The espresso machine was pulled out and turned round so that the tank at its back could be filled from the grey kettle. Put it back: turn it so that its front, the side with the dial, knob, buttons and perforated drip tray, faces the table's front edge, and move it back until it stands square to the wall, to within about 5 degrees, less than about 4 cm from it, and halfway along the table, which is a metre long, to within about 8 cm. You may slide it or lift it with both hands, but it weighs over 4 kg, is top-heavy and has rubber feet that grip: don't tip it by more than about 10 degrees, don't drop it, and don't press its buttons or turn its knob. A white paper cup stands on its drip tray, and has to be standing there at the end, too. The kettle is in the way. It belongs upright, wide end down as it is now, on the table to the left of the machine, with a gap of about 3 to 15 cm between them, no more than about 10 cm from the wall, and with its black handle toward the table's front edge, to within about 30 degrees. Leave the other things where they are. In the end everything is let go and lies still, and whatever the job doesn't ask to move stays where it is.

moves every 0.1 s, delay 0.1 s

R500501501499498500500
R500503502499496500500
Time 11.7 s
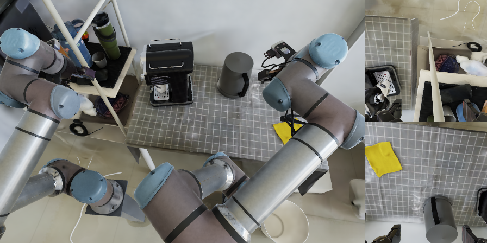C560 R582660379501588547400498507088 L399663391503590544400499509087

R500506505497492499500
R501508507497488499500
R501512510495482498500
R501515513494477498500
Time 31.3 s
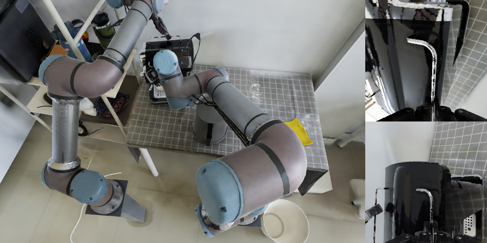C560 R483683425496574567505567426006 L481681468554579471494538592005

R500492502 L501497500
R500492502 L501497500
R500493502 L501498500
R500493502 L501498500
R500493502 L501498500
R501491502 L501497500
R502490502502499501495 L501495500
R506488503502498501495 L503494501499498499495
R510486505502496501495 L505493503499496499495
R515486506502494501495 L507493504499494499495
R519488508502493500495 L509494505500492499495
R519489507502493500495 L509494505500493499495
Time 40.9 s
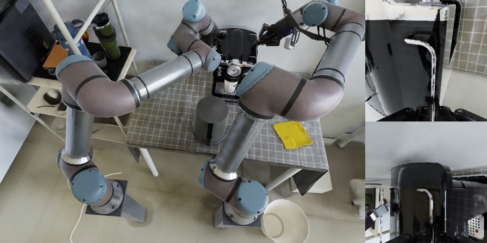C560 R583683454433573513571569485006 L540684464542580544409538518005

R499502502 L504500500
R499502502 L504500500
R499502502 L503501500
R498503501 L503501500
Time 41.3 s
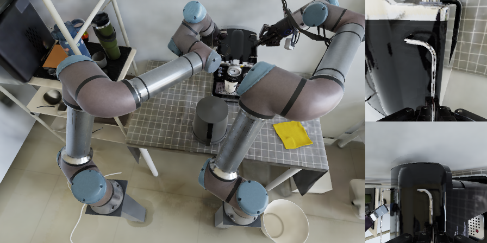C560 R583684455433573513571569486006 L541685464541579545409538517005

R498503501 L503501500
R498503501 L503501500
R498503501 L503502501
R497503501 L502502501
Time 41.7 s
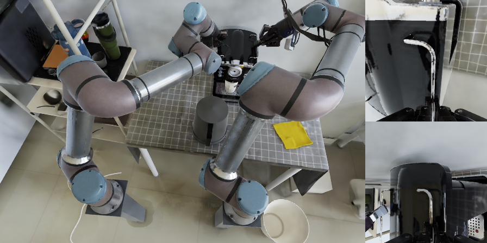C560 R584684455433573514571568486006 L541685464542579545409538517005

R497503501 L502502501
R497502501 L502502501
R497502500 L502502501
R497502500 L501502500
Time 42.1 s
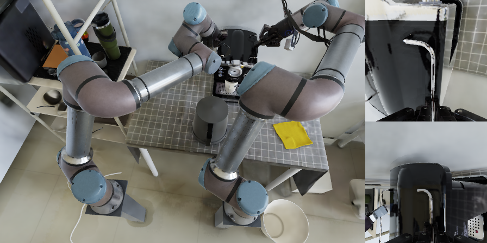C560 R584684455433573514572568486006 L541685464542579545409538518005

R497502500 L501502500
R497502500
R497502500
R496502500
R496502500
R496502501
R496502501
R498501500499499500514 L501502500500500500514
R499501499
R500502499499499500506 L503501500500500500506
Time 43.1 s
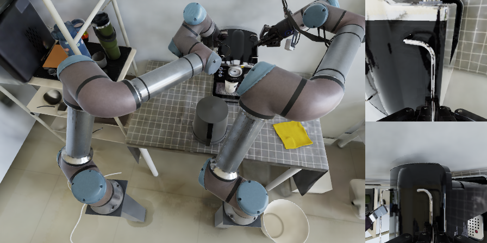C560 R584684455433573514572568486006 L542685464542578545409539518005

R501503499500499500506 L504501499500500500506
R503503499500499500505 L505502499500500500505
R504504499500500500494 L505502499500500500494
R506504498 L506501499
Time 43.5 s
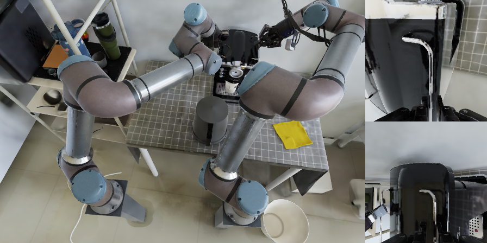C560 R584685454433573513572568486014 L542685464543578545410539518013

R508504498 L507500499500500500505
R509500498500500501507 L504497498500500500508
R509497498500500501506 L501494497500500501506
R513488496500500501517 L495487491500500501517
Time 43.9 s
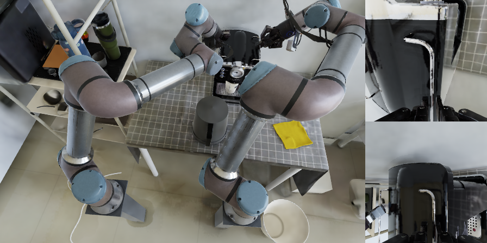C560 R586685454433573513572568486014 L544685463543578545410539518014

R517482494500500500517 L490479487500500501516
R519476483500500500525 L485471473500500500524
R519472472500500500522 L481469461499500500522
R516472462500500500525 L480470452499500500525
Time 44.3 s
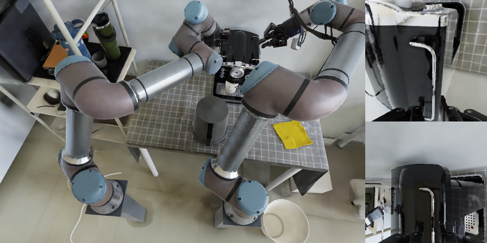C560 R590682452433573513571569486028 L542680460543578545410539518028

R513471455500500500519 L480471446499500500519
R510475454500500500521 L482476447500500501520
R507479455500500500514 L483479450500500501514
R505483461500500500514 L486484457500500501513
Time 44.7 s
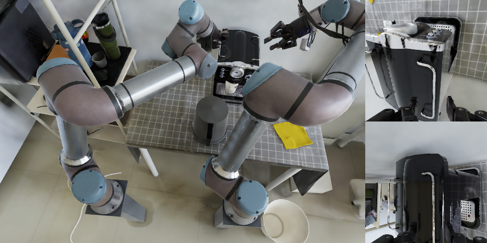C560 R593675443433573513571569486047 L538673448543578545410539518048

R504487467500500500509 L488487464500500500509
R503490475500500500508 L491491473500499500508
R502493480 L493493480
R501496487 L495496487
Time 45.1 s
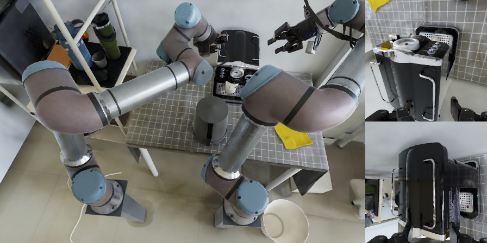C560 R594671435433573513571569486058 L535669439543578545410539518058

R500498492 L497498492
R500499495 L498499496
R500500497 L499500498
R500500498
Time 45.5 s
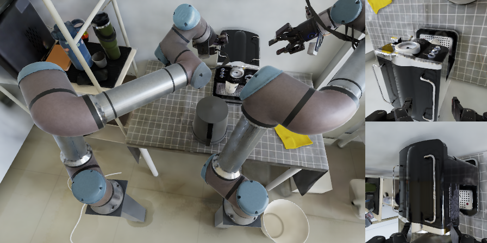C560 R595670432433573513571569486060 L534668436543578546410539517060

hold
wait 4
L499501497500502501500
L498503494500503501500
L495507485501508503500
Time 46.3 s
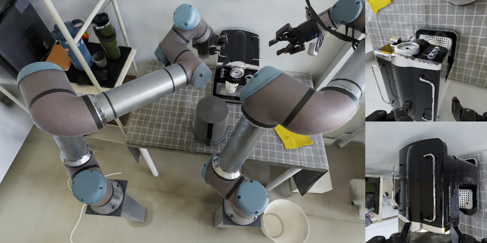C560 R595670432433573513571569486060 L534669436542578545409539517060

L493511477502511504500
L490516464503517505500
L488520455504521506500
L485524446504525507500
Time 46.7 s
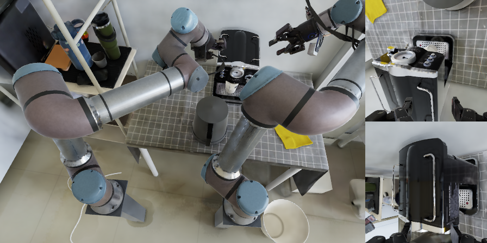C560 R595670432433573513571569486060 L532671431543579543410535526060

L483527440505528507500
L482528436506530507500
L482528435506531507500
L482528434507531506492
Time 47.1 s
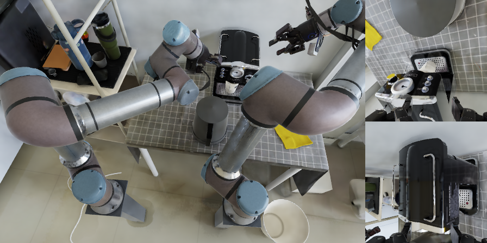C560 R595670432433573513571569486060 L529677417547581536416529546060

L482527434507532506492
L482527434508532505488
L482526434508532504488
L482526434508532503488
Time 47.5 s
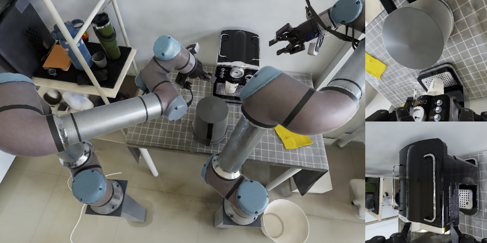C560 R595670432433573513571569486060 L524684401551581527430521568055

L482526434509531503493
L482527435509531502491
L482528435509531501493
L483529436510532500491
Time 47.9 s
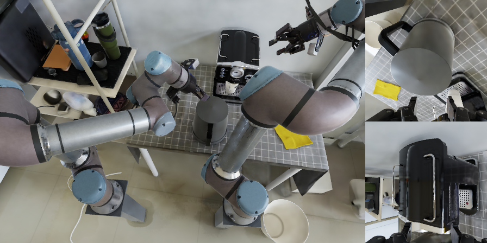C560 R595670432433573513571569486060 L520690386555581519449514585046

L484530437510532500493
L486534441511532499493
L488537445511531498495
L491539451511530498500
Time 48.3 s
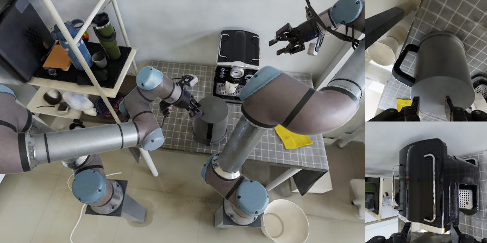C560 R595670432433573513571569486060 L516698371559580511473507596039

L494541456510528497500
L495538462509525497500
L496536467508523497500
L497531473507519497500
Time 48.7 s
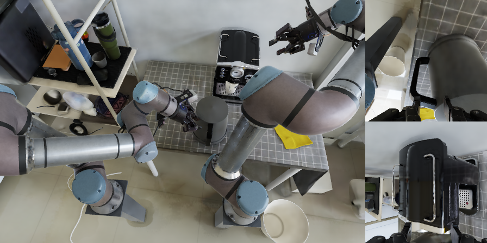C560 R595670432433573513571569486060 L514707360562578503497499600037

L498526477506516497500
L499520483505512498500
L499515487504509498500
L500509492502506499500
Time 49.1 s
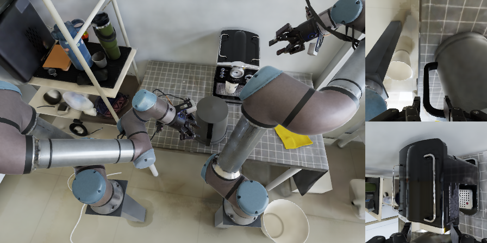C560 R595670432433573513571569486060 L513713355564577499510493599037

L500505495501503499500
L500503497
L500502498
hold
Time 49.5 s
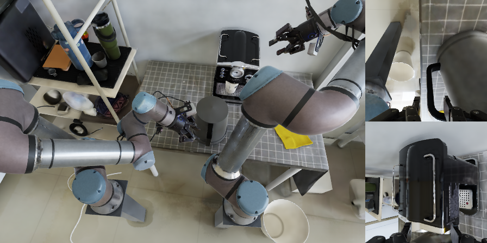C560 R595670432433573513571569486060 L513715353565576497514492599037

hold
hold
hold
hold
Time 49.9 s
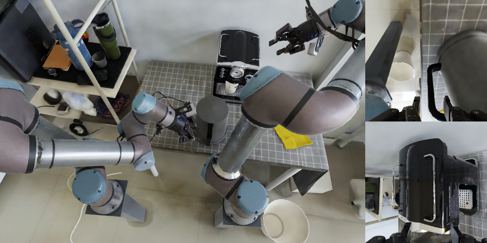C560 R595670432433573513571569486060 L513716353565576497514492599037

hold
L502503501
L503506501
L509516502
L513524502
L519529502
L523532501
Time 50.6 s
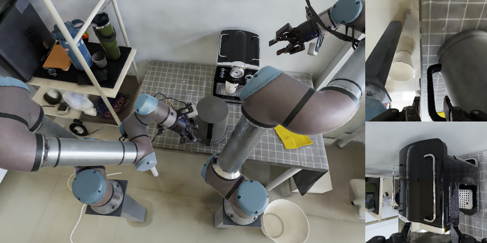C560 R595670432433573513571569486060 L515719353565576497514492599037

L524529499
L525525498
L523519498
L520516498
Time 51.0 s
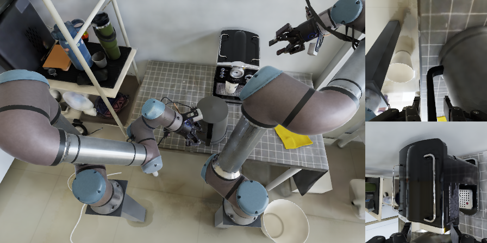C560 R595670432433573513571569486060 L521726353565576497514492599037

L516511499
L512508499
L508505500
L505502500
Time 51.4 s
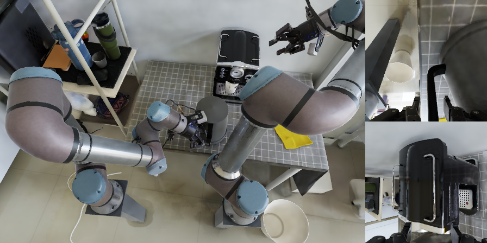C560 R595670432433573513571569486060 L524729352565576497514492599037

L503500500500500500463
L502499500500500500463
L501498500500500500463
hold
